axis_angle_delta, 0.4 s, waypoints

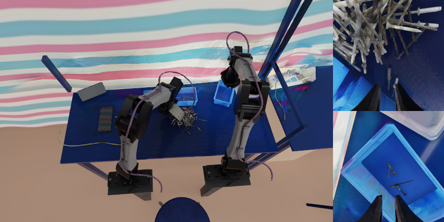R 442 -306 96, 16 -4 -99, -89 -43 -13, 13. L 339 31 41, 17 4 -99, -78 62 -11, 14. Camera -172 44 973, 48 -1 -88, -6 -100 -2

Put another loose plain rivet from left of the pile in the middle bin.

right position: 0.4 0.0 1.9; rotation: -0.04 -1.00 0.00 1.3; gripper: 1.2
left position: 0.0 0.0 0.0; gripper: 1.5
